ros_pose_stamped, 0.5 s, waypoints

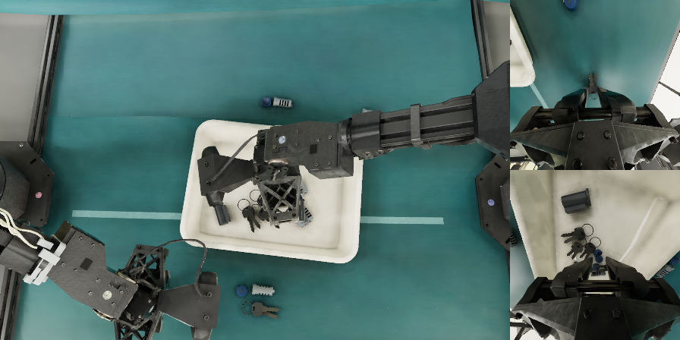R 28 -25 17, 0 -1 -100, 99 16 0, 28. L -163 174 20, 0 0 -100, -100 10 0, 20. Camera -179 -3 797, 29 2 -96, 2 -100 -2
right_pose: {position: {x: 0.0284, y: -0.0253, z: 0.0167}, orientation: {x: 0.650, y: 0.760, z: -0.005, w: 0.005}}
right_gripper: {position: 0.0276}
left_pose: {position: {x: -0.1634, y: 0.1743, z: 0.0203}, orientation: {x: 0.672, y: -0.741, z: 0.001, w: 0.000}}
left_gripper: {position: 0.0198}

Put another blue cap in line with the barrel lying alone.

right_pose: {position: {x: 0.0282, y: -0.0266, z: 0.0145}, orientation: {x: 0.646, y: 0.763, z: -0.008, w: 0.007}}
right_gripper: {position: 0.0106}
left_pose: {position: {x: -0.1633, y: 0.1745, z: 0.0202}, orientation: {x: 0.672, y: -0.741, z: 0.001, w: 0.000}}
left_gripper: {position: 0.0348}
